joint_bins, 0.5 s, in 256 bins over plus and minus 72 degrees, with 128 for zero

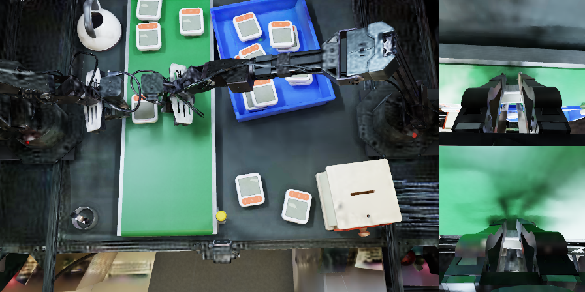R joints -6 34 -10 13 27 -20, 36 146 62, -5 61 -79, -100 -9 -1, 11. L joints 10 -37 75 -9 16 12, 28 245 62, 4 -58 -81, 100 7 0, 13. Camera -304 11 989, 24 -1 -97, -2 -100 0

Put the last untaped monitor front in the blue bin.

128 128 128 128 128 128 44 127 138 123 127 122 129 60
